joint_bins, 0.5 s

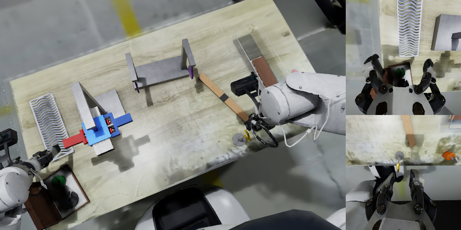R joints 51 -14 -58 -128 15 48 63, 280 -311 162, 1 -1 -100, -3 -100 1, 40. L joints 67 -40 -64 -101 30 25 -59, 469 327 94, 48 -9 -87, 2 -99 11, 110. Camera 219 -15 908, 24 -11 -96, -40 -91 0

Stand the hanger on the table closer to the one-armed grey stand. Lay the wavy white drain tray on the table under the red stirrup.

124 128 128 119 131 136 121 76 124 119 148 124 152 149 126 244
